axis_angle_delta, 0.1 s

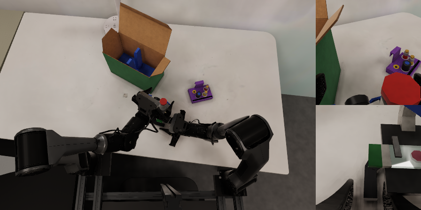R 193 -3 22, 18 83 -53, 98 -22 -1, 33. L 267 24 169, 84 -43 -33, -46 -89 1, 98. Camera -23 2 878, 34 4 -94, 12 -99 0

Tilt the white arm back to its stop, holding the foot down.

right position: 0.3 0.6 -0.4; rotation: -0.11 -0.24 -0.96 0.6; gripper: 3.4
left position: 0.0 0.0 0.0; rotation: -0.28 -0.64 -0.72 0.2; gripper: 9.9
